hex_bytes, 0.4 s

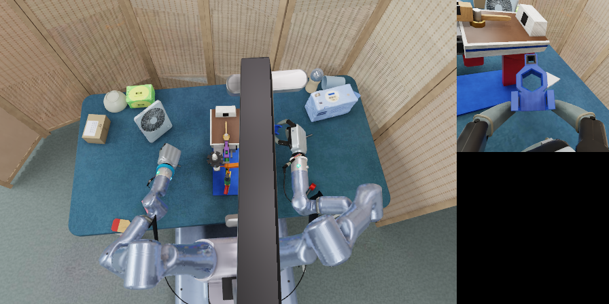R 182 1021 502, -77 42 48, 40 -26 88, 35, tips 3 71 132, 5 128 139, -7 87 84, -25 86 81, -44 91 80. L -262 1211 440, -26 96 8, 31 1 95, 19, tips -1 72 135, 1 116 142, 11 83 87, 29 84 82, 48 90 80. Camera 1253, 0 93 37, 100 1 0

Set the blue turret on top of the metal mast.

AE07F88A2A608BB574FFF800800800800800800800800800800800800800800800800800800800800800BF7800800800800800800800800800800800800800800800
